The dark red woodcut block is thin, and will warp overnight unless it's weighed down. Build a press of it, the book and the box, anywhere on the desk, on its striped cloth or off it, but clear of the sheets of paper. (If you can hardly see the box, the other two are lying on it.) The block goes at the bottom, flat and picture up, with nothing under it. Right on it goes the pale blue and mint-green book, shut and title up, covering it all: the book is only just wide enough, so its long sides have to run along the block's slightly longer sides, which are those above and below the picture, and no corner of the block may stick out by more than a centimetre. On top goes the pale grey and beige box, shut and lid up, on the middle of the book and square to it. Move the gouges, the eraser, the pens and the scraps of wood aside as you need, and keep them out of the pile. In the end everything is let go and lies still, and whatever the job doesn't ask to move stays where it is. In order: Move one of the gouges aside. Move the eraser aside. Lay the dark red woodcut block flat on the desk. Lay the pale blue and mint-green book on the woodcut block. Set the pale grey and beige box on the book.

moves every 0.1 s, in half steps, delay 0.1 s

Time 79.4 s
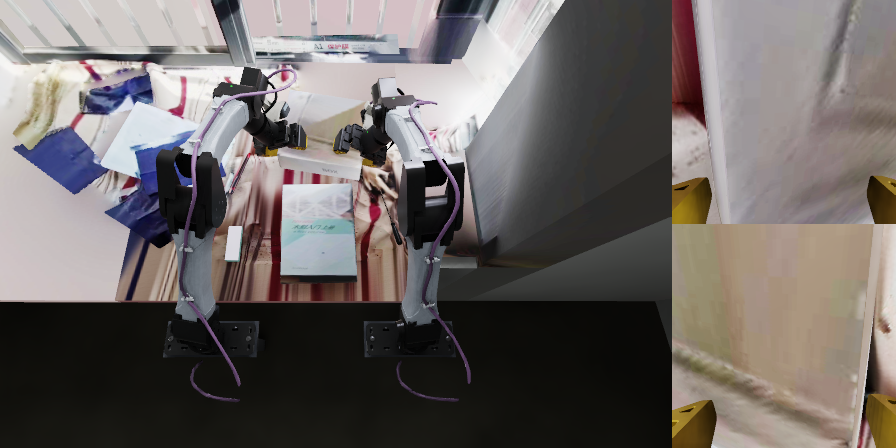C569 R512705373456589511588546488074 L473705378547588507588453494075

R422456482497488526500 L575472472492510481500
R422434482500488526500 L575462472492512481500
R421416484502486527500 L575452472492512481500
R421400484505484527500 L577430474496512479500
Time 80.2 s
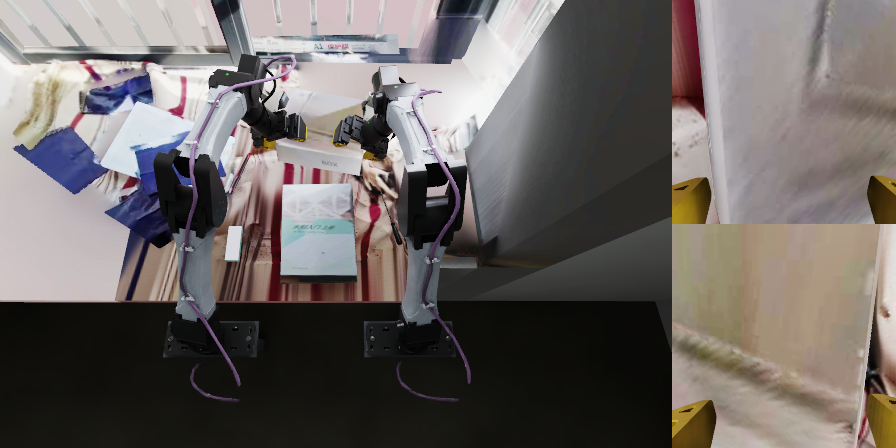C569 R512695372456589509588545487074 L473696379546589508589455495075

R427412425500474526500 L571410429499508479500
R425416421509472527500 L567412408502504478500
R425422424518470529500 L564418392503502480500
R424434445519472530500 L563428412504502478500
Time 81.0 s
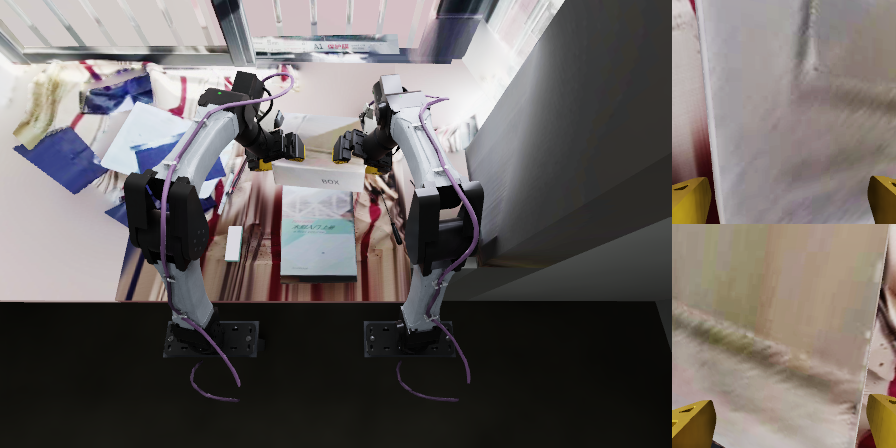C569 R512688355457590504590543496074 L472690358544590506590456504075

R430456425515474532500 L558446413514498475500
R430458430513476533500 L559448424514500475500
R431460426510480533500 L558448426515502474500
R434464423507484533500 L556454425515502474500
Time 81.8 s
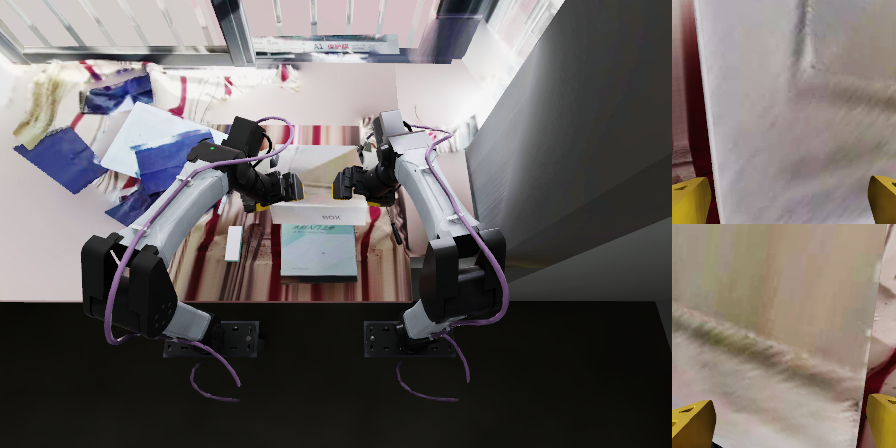C569 R512687333457590504590543503074 L472689332542590511590457509076

R447480415501490528500 L558462423511506470500
R450484415501490528500 L556464422511506470500
R449484422499492527500 L556464432509508469500
R450490421498492529500 L555470434509508469500
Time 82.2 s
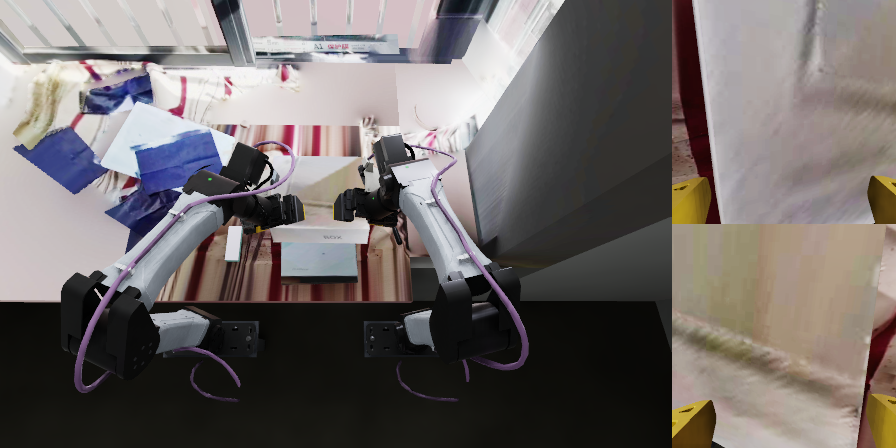C569 R512688321458590505591542504074 L473689320542590512590457508076

R450498421498492529500 L553478435509506469500
R452510422495492529500 L552488437508506471500
R453510433495492529500 L552490449509506469500
R452510457497494530500 L550490478511504470500
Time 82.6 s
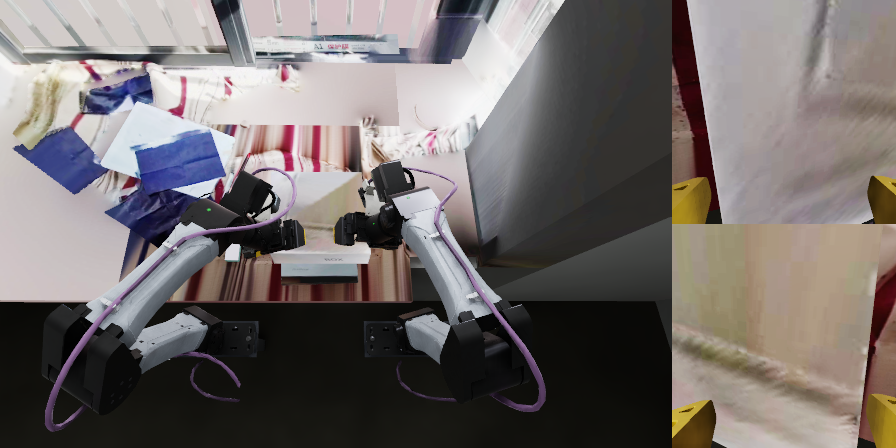C569 R513692309458591504591541504074 L473693307542590509590458508076

R453510473498494529500 L549490495513502470500
R450502489501492528500 L549482513516502470500
R451496497502492530500 L550474521521504470500
R462498493502492524500 L534478519517504478500
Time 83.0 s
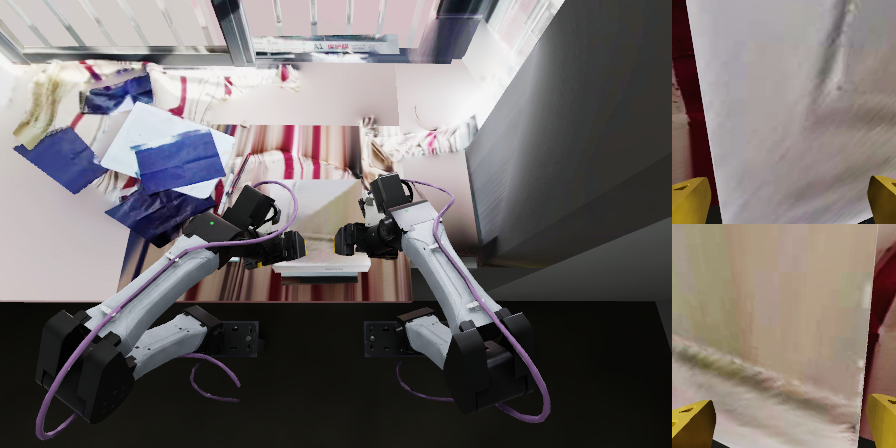C569 R513695306458591503591541504074 L474696303542590508590457510076

R476502489498492519500 L519486512514506485500
R484498488496492518516 L503492502509504489515
R493494487494494518516 L488500493503502492515
R508486493498494516508 L476486499506502492508
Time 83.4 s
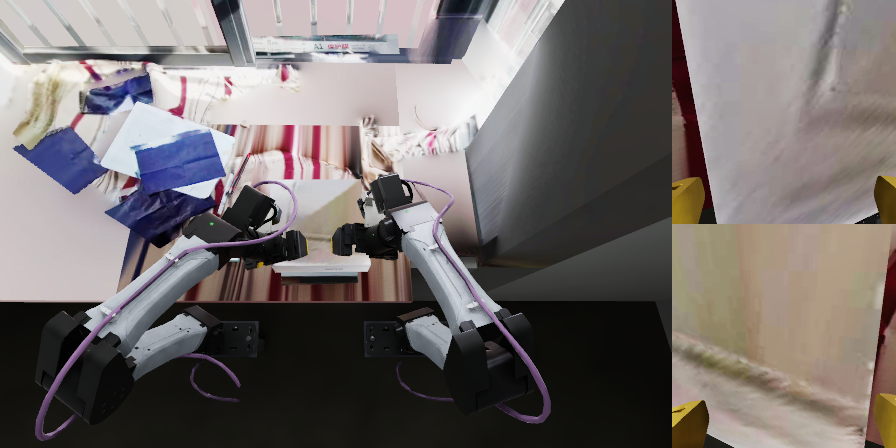C569 R512695306456590503590544505086 L474696303544590508589456509086

R524480501501498511500 L467470507511502493500
R530456498501496508500 L462444500511502493500
R529432492499494507500 L462424490508506496500
R527412491497492508500 L464404487505506497500
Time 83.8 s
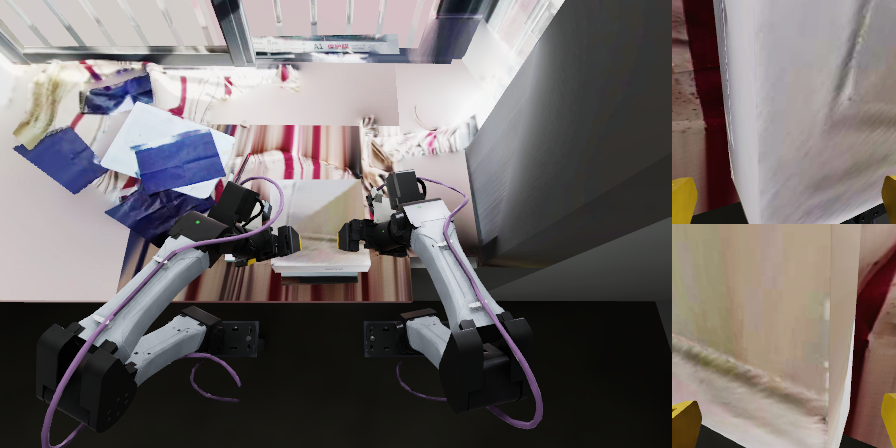C569 R516692308453588506588546505090 L469693305545588511588454510090

R528410487492494504500 L462400480501506498500
R528428481489494501500 L464424474497506500500
R526448477487494500500 L466448469493506502500
R517478472484494500500 L477474467493506502500
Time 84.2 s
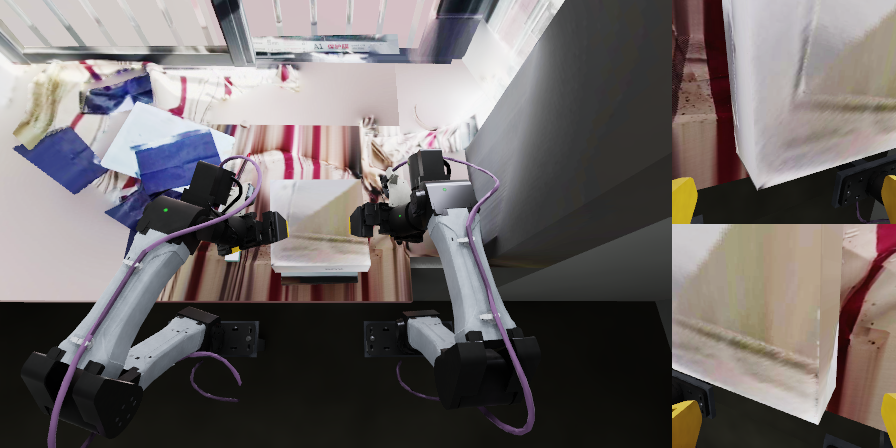C569 R522677312454588510589546507090 L464678308546588514588452508090

R507494472486494502500 L487486472494506501500
R500502477488496503500 L493492477
R499502482490498503500 L494490485
R498502486490498503500 L496490489
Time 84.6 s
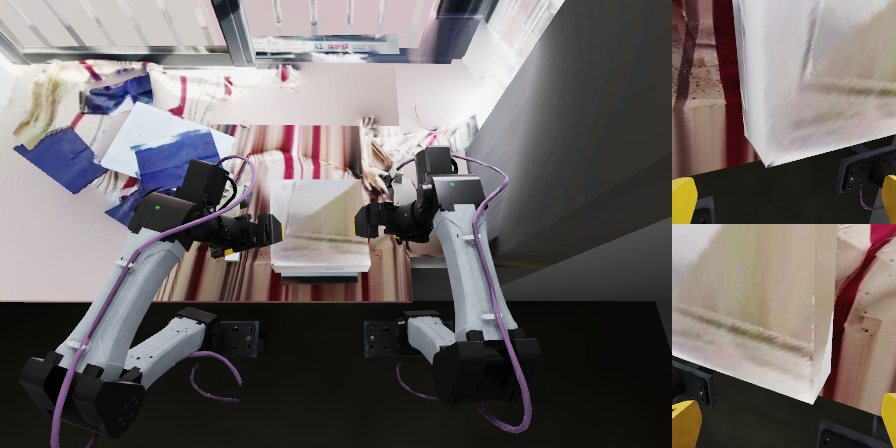C569 R523676310454588507589545508090 L462677305545589511588454508090

R498502486490498503500 L497490490
R498502486490498503500 L499490492
R500502487490498503500 L499488492
R499502489492498504500 L499488492
R499500489492500504500 L499490492
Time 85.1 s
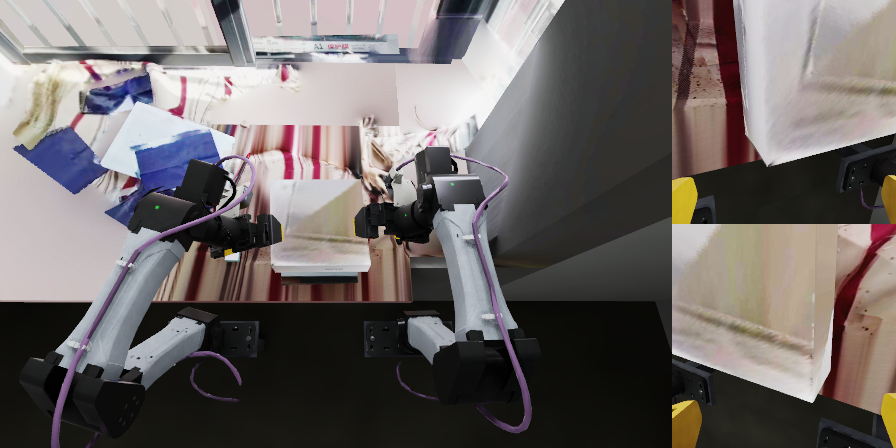C569 R523676310454589507589545508090 L462677305545589511588454507090

R499500489492500504500 L499490492
R499500489492500504500 L499490492
R499500489492500504500 L499490492
R499500489492500504500 L499490492
R499500489492500504500 L498490493
R497500490492500504500 L497490495
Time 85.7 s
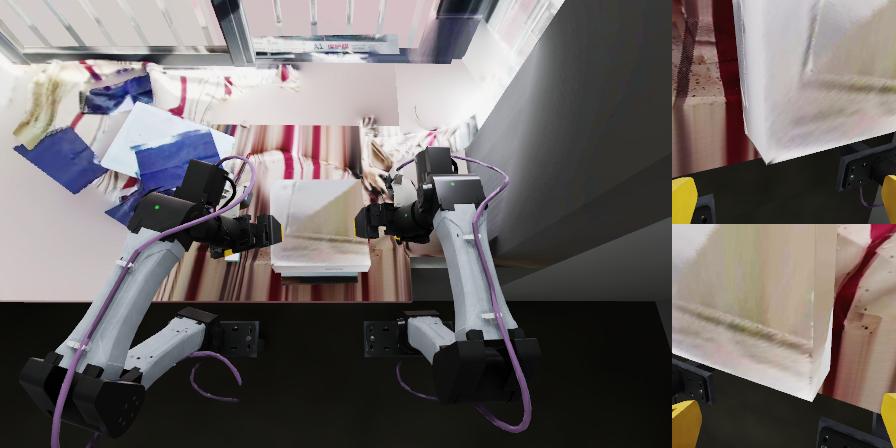C569 R524676309454589506589545507090 L462677305546588510588454507090

R496500492495500503500 L498490496
R495498496 L498492499
R497498498 L498494499
R497496498 L498494499
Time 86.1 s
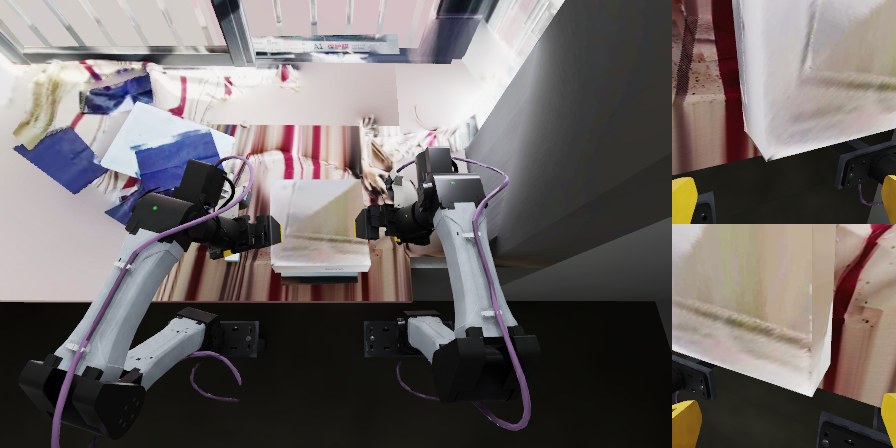C569 R524676309454589504589546506090 L462677304546588510588453507090

R497496498 L498496499
R497498498 L498496499
R496496499 L498496499
R496498499 L498496499
R496496499 L498496499
R496496499 L498496499
R496496499
R496496499
R496498499
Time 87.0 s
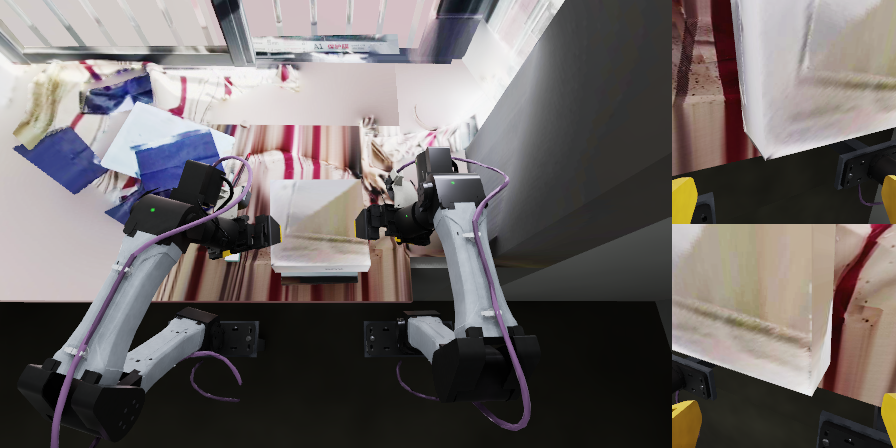C569 R524676308454589504589546506090 L462676304546588511588453507090

R496498499
hold
hold
hold
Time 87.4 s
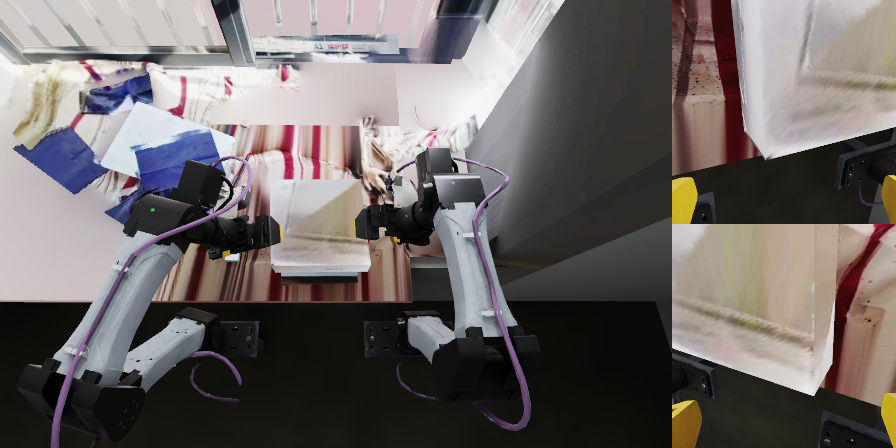C569 R523676308453588504588547506090 L462676304546588511588453507090

hold
hold
hold
hold
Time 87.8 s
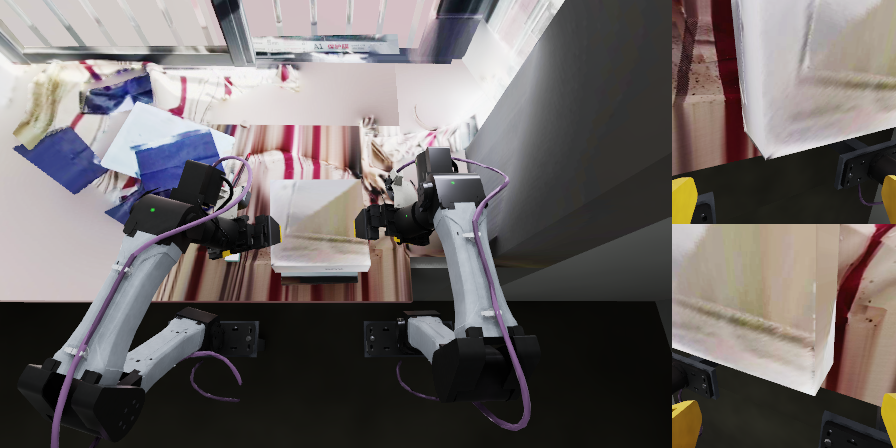C569 R523676308453588504588547506090 L462676304546588511588453507090

hold
hold
hold
hold
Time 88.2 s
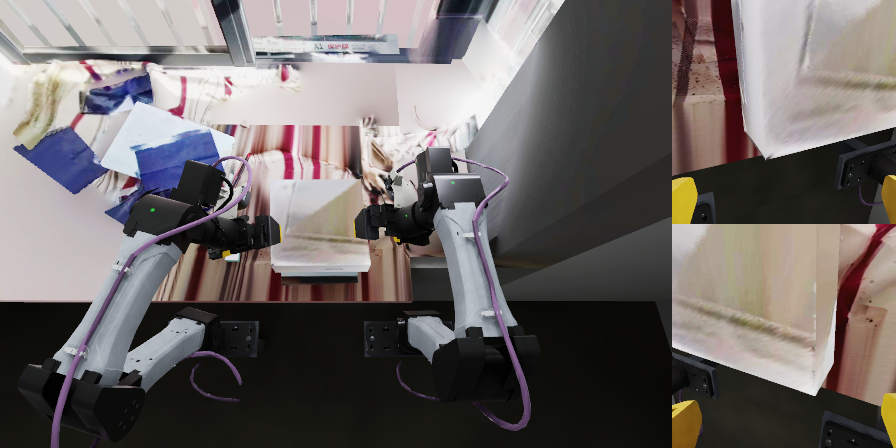C569 R523676308453588504588547506090 L462676304546588511588453507090

hold
hold
hold
hold
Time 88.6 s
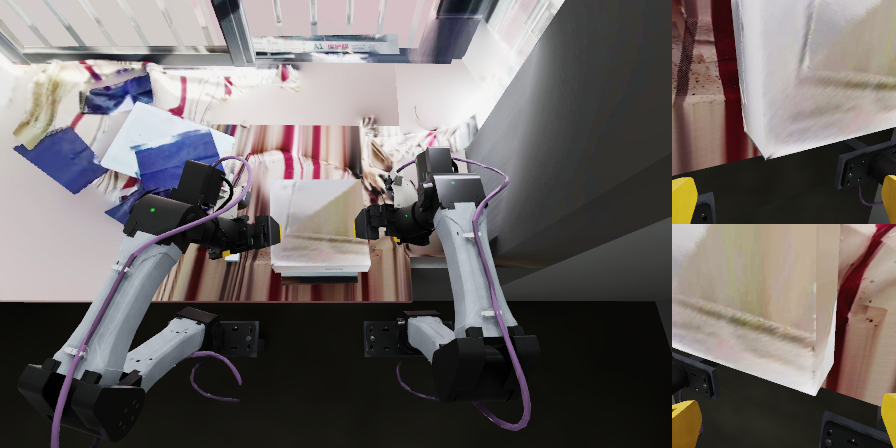C569 R523676308453588504588547506090 L462676304546588511588453507090

done
